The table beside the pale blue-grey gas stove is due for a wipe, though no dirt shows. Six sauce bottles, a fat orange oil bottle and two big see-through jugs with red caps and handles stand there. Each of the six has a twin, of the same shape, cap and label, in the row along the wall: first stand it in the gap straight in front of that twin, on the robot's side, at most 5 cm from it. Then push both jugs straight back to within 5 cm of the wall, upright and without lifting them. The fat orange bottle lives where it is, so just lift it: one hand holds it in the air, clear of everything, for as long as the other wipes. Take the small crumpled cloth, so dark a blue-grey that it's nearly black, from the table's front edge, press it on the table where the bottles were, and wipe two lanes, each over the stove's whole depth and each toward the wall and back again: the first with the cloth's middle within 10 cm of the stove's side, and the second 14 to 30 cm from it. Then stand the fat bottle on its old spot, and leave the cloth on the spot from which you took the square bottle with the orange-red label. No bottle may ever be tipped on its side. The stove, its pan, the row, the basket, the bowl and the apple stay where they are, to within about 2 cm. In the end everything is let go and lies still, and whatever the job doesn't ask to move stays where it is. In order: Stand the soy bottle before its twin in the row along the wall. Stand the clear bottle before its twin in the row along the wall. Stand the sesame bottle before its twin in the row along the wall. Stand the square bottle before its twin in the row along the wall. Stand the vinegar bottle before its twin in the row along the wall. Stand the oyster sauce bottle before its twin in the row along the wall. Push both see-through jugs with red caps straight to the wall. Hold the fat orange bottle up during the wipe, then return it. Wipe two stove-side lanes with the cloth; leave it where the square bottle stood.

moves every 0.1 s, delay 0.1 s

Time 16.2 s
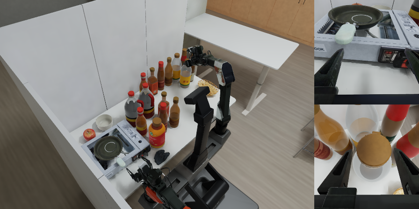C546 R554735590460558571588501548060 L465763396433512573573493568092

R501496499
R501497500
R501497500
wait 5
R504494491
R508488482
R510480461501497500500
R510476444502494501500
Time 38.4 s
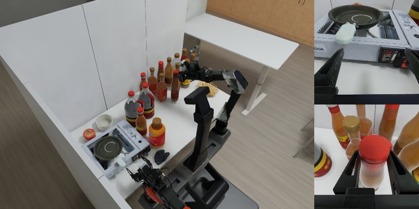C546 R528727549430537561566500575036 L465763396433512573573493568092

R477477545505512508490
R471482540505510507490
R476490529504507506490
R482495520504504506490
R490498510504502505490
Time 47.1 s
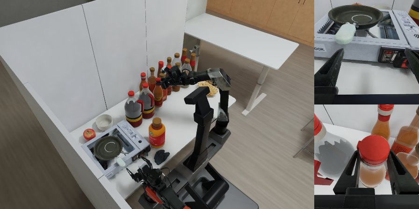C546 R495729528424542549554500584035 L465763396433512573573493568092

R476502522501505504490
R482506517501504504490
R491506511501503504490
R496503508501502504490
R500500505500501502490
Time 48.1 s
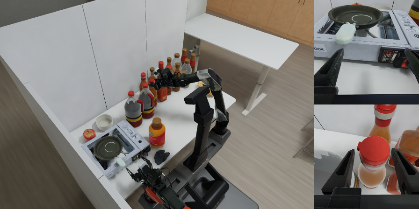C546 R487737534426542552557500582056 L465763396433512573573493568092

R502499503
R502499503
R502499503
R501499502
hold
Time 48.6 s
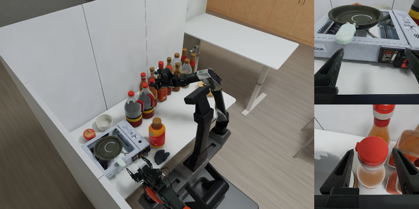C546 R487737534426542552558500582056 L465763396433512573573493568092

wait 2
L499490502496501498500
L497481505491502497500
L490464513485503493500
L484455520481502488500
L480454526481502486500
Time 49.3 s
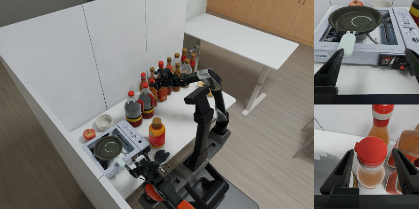C546 R487737534426542553558500581056 L463752400437530572575498567092

L475460526482500485500
R509496493 L481474522486501488500
R517492487 L486484518491501492500
R528491475 L495499526495506496500
R534491465501498501500 L498505538497511498500
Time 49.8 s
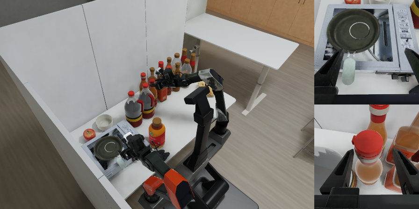C546 R493737532428543554560500580056 L455740410445553565576499565092

R535506455501496502500 L502516555498516498495
R532517450501495504500 L503523564498516499495
R523535448501496502500 L507527568498515499491
R514544448501496501500 L508528568499513499493
R498555452501497501500 L510528567500512500491
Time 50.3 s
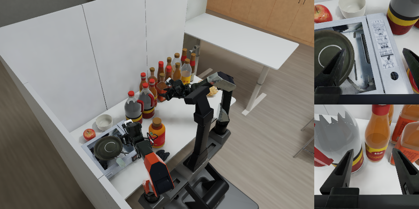C546 R506747512425538554558501581056 L456747440463553576589499545083

R487565456502500500500 L511530566500510501494
R478572462502501498500 L515530561500508501500
R475577465502501496500 L519530557501506501500
R480565475503501495500 L518523542501504501500
R486554481503500495500 L515518529
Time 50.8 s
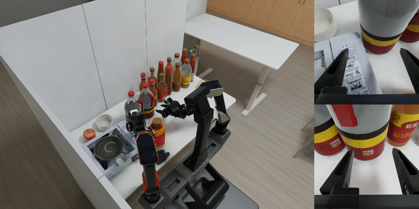C546 R498770498425533558562504578056 L462759468471550582594500534077

R493533489502500496500 L508509514
R497518494501499497500 L504501506
R499508496
R500504497
R500503497
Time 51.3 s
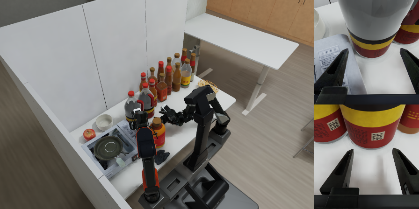C546 R496777496427534559563501578056 L464762471471551581594500533077

R499502497
R500503498
R500502499
hold
hold
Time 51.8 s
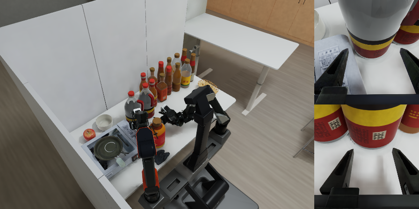C546 R496778495426534559562501578056 L465761471471550581594500533077

hold
R495503504 L498504506
R489505508 L496508512
R485508513 L494512516
R483509516 L493515517
R483506520500503501500 L489508517501499501500
R484503522500504502500 L485502517503497501500
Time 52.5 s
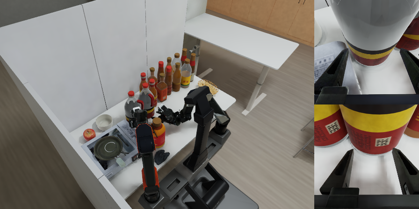C546 R489780500426533559562501578056 L462764479470548582594499534077

R481501523500504501500 L481500516502497501500
R478501523500504500500 L477501517501497501500
R475501524499504501500 L471500519500495501500
R475500526499505501500 L470501519500495500500
R475500526500505501500 L470501519500495500500
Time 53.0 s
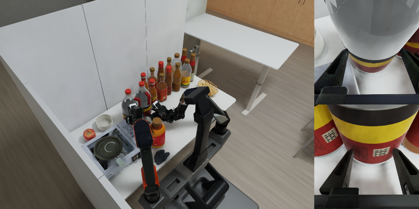C546 R480780507429533562566501576057 L455764487468547582593499537077

R475501527500505501500 L470501519500495501500
R476501527500504501500 L470501519500495501500
R476502528500504500500 L469501518500495501500
R476502528500505500500 L469501518500495500500
R476503528500505500500 L469502518500495500500
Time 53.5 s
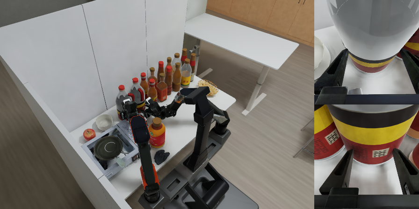C546 R469779516432533565569501572057 L444764496464547581591499541077

R477503527500505500500 L469502518500495501500
R477503527500505500500 L469502518500495501500
R481504524500504500500 L473502514500495501500
R485504522500504501500 L476502511500496501500
R495505509500502499500 L489503501498498500500
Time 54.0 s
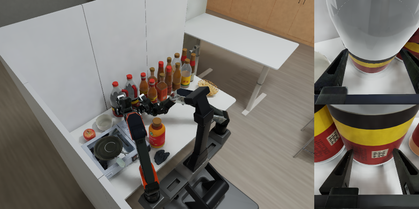C546 R459779524435533568573502569057 L434764505460547579589499545077

R503506497500500498500 L499505493497499499500
R505505495 L501504492497500499500
R502501497 L500503494
R500496500 L499500498
R500496501 L498500498
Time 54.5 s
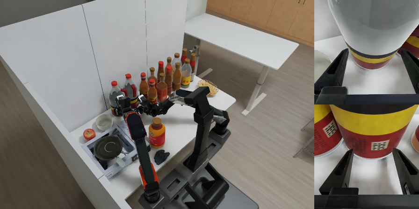C546 R460782524435535568572500569057 L434765504460549578589500546077

R500496501 L498500498
R500496501 L498500498
R500497501 L499500498
R500497501
R500498501
hold
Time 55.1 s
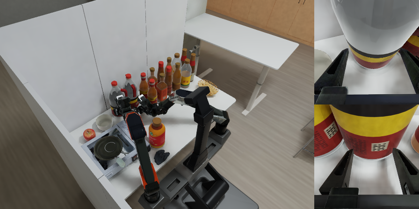C546 R460781524435534568572500569057 L434765503460549577589500546077

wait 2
L505495491
L509489482
R507496493 L519483464498502499500
R514492485500499500500 L526479452497504499500
R524482470499494499500 L531484441495507499500
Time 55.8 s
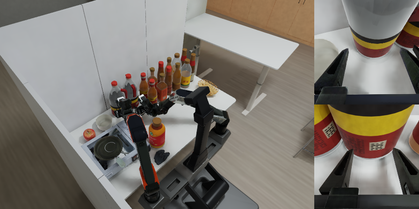C546 R462781522436535568573499569057 L439761491462552576590500544077

R531471459498489499500 L533489437493509498500
R535458452497481498500 L532496433491510497500
R536449450496475498500 L530497433492509498500
R538444453496472500506 L530498433493509499500
R539444455497472500506 L532499434493509499500
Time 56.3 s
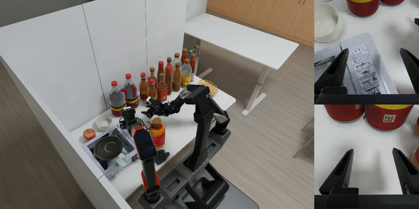C546 R477771501421544542546498589059 L455758460477563574596503527077

R541447457498472501514 L535499436494510499507
R540450457499471501511 L539499439495511500507
R540453458499471502515 L544501442496512500508
R539455459499471503510 L548504446496514499505
R537457457499471503505 L553511451496519499500
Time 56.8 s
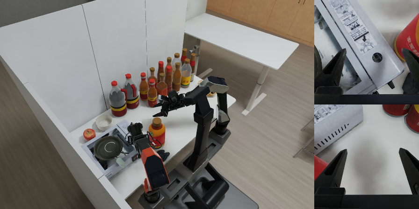C546 R494753480412547498497499600081 L474759431492571570600503508086

R535459454499472503500 L555516455496523499500
R529461450498473504500 L553527463494526499500
R523463448497475505500 L548534470493527500500
R515473459498481503500 L534534480493521500500
R509482469499487502500 L522527488495514500500
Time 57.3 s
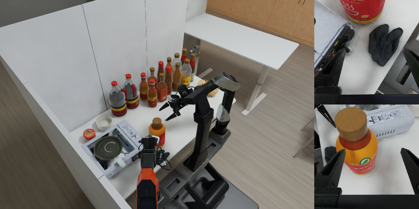C546 R506738458419543460456500590082 L498772414519577561595501469087

R504492483499493501500 L509515495497506500500
R502498491500497500500 L504507498498503500500
R501501497
R501501498
hold
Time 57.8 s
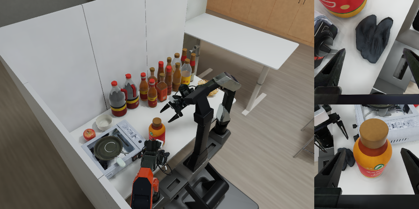C546 R507736454421542456451500587082 L500775413523578559593500464087

hold
hold
hold
hold
R491504495 L502508505
R481508491 L504516511
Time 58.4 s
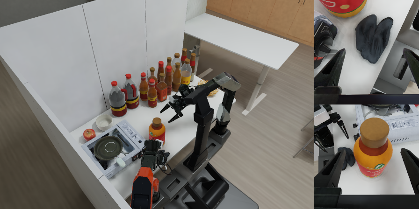C546 R507736453421542455451500587082 L500776414523577559593500463087

R474513488 L506524513
R472520486 L507526514
R474520487500500498490 L506524512
R477519488500500497490 L505521510
R486514493500500498460 L503513505499500501460
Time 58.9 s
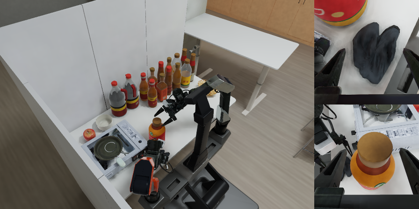C546 R496740448421541455450500587073 L503786421523577559593500463087

R493509496500500499460 L502506501499500501460
R498505499500500499460 L501501500500500500460
R499503499500500499460 L500500499500500500460
R499504499500500499460 L500499500500500500460
R499503499500500499460 L500499500500500500460
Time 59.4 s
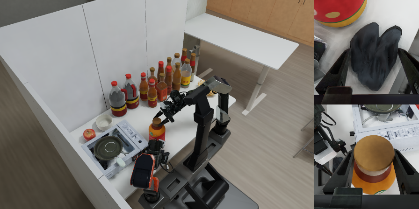C546 R495741447421542455451500587052 L503788421523578558593500463071

R499503499
R499503499
R500503500
R500503500
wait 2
R500481502499500504490 L500489500
R499462503498500507490 L501477500500499500490
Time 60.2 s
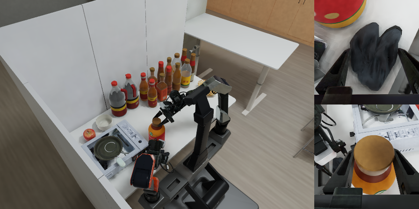C546 R494741447421542455451500587052 L503787421522580556593500463071

R505455511498499508490 L504470507502496500490
R510449518497499510490 L507468514504494500490
R517449531497501511490 L507480519502488499490
R522449540498502512490 L505490524502482499490
R527450543498505514490 L505500528500477500490
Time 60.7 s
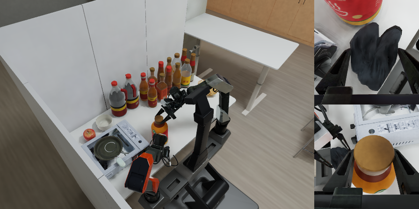C546 R500740455425548454449503586052 L504777426511579561599499484071

R530451543498508515490 L507502532500474501490
R534452539498511515490 L508504530500476501490
R537452536498514516490 L509506526500479501490
R539452534499518516490 L506514518500486501490
R540451532499520516490 L505522513500491500490
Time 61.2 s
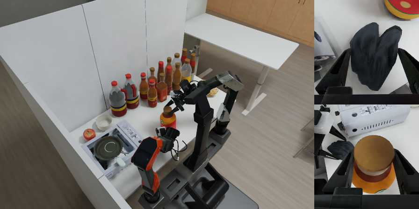C546 R514740472418549471468502595052 L506779439486578561597499524071

R541453530499518515490 L502524505500495500490
R542458529499516513490 L501523501
R539460528499515512490 L499517497498500501490
R536460529500516511490 L498513494496501502490
R527460523500512512490 L499507495497501501490
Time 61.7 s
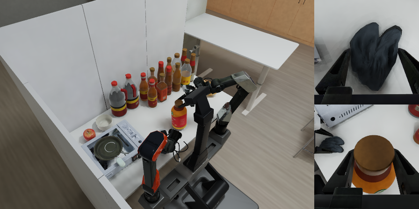C546 R532738486415552496495500600052 L506787440483579559596500529071

R520462516500508511490 L499506496
R509463509500505512490 L499506496
R503465505500503513490 L499506496
R499466503500501514490 L499506496
R498467502499501513490 L499506496
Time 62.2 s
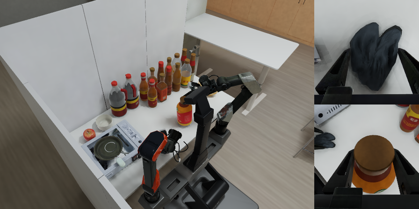C546 R538737489416553502502499600052 L506788440483578560596499529071

R498468502500501513490 L499505496
R498469502500501512490 L499505496
R498473501500500511490 L499505496
R499483501500500507490 L499505496
R500493501 L499505496
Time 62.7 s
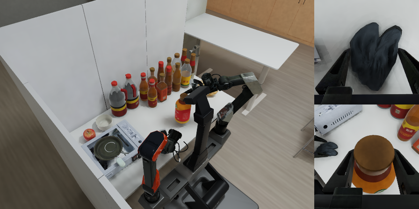C546 R537729490410544502503500600052 L506788440483578560596499529071

L499505496
L499505496
L499505496
L491507504496497501490
L483509512494494500490
L471510525494490500490
L464510532493488500490
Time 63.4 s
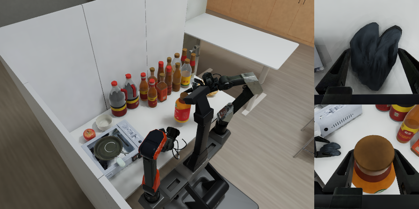C546 R537729490410544503503500600052 L501787446480579557594500534071

L461510536493486499490
L461511537493485499490
L461511538494487499490
L461511538494489499490
L461512538494492499490
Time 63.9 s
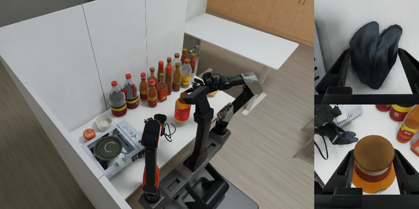C546 R537729490410544503503500600052 L483788466471583548585499552071

L462513538495494500490
L461514538495496500490
L461514537495498499490
L460515537495498499490
L460516537496498500490
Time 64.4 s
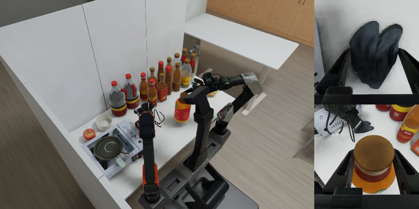C546 R537729490410544503503500600052 L466788486470584545583500556071

L467516531496499500490
L473516524496499499490
L485516511496499499490
L492516502496499499490
L507515486496500499490
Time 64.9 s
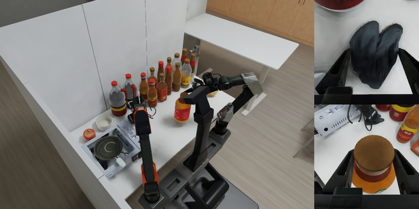C546 R537729490410544503503500600052 L456788497469583545582500557071

L516514475496500500490
L529513458495500500490
L539512450494501499490
L544511446494502499490
L543510446495502499490
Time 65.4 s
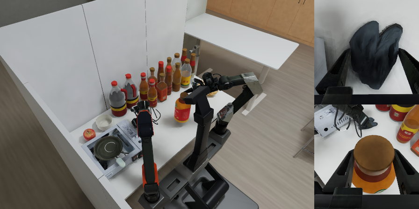C546 R537729490410544503503500600052 L467788483467582546581500558071

L542509446495504500490
L541509447496506500490
L541508448497509501490
L540508447497512501490
L540507447498514501490
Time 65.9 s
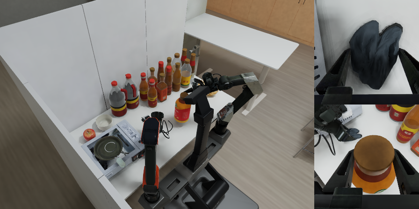C546 R537729490410544503503500600052 L486788462471582550586500550070

L539506447499514501490
L538506449499515502490
L536506452499515502490
L531506467498513501490
L526506481496511501490
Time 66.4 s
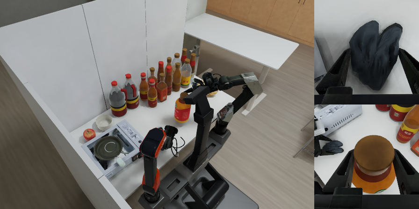C546 R537729490410544503503500600052 L504788442481579558595500530070

L530506504493511500490
L536507521490512500490
L540508532489513499490
L540509533489513499490
L523509528491510500490
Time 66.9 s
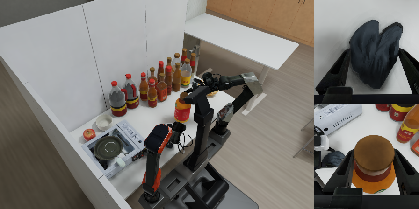C546 R537729490410544503503500600052 L520788453493585552599501513070

L507509524494506500490
L483510526497504500490
L469510532498503500490
L458511538499501500490
L456512540499501500490
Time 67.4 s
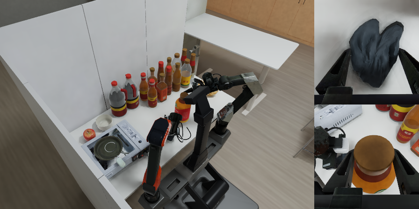C546 R537729490410544503503500600052 L515788468500586551600500500070

L455512540500501500490
L455513539499501500490
L455514539499501500490
L455514539499501500490
L455515539499501499490
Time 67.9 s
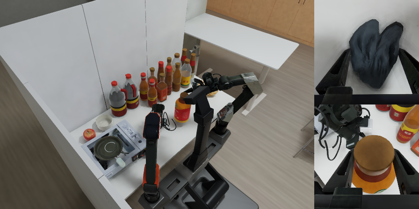C546 R537729490410544503503500600052 L496788489503583556600500494070

L455516539499501499490
L455517539499502499490
L455518539498502499490
L460518533498501499490
L467518526
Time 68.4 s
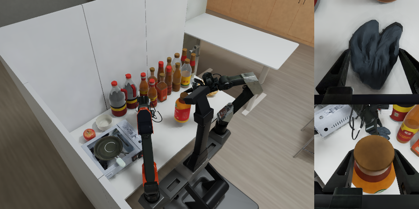C546 R537729490410544503503500600052 L477788509509580559599499487070

L481518512497500500490
L491518502496499500490
L505517486495498500490
L514516476494497500490
L527515461492497501490
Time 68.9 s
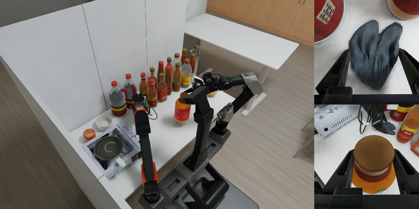C546 R537729490410544503503500600052 L474788511506579561599500490070

L538514453491498501490
L544513449491498501490
L544513448492498501490
L543512448492498501490
L542511449492499501490
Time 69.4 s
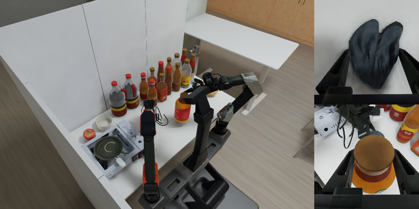C546 R537729490410544503503500600052 L491788492501582557600500498070

L541511450492499501490
L541510450493498501490
L541509450493498501490
L541508450493499502490
L541508451493499502490
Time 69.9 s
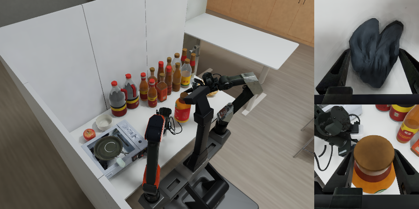C546 R537729490410544503503500600052 L509788473497585553600500506070

L540507451493500502490
L534507458494501502490
L527507465495501502490
L514507478496501501490
L505507487496502501490
